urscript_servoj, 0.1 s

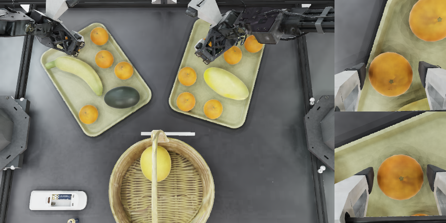R joints -37 18 27 -4 24 4, 262 -112 37, 23 32 -92, 80 -60 0, 59. L joints 55 2 49 -1 17 1, 279 273 40, 31 -22 -92, -58 -81 0, 59. Camera -167 -19 839, 27 2 -96, 0 -100 -2
servoj([-0.6461, 0.3099, 0.4685, -0.0735, 0.4199, 0.0734]) # right
rq_move(16) # right
servoj([0.9618, 0.0275, 0.8580, -0.0115, 0.2961, 0.0191]) # left
rq_move(15) # left

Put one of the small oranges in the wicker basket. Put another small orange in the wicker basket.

servoj([-0.6485, 0.3242, 0.4860, -0.0675, 0.4144, 0.0664]) # right
rq_move(56) # right
servoj([0.9590, 0.0295, 0.8764, 0.0041, 0.2977, 0.0033]) # left
rq_move(59) # left
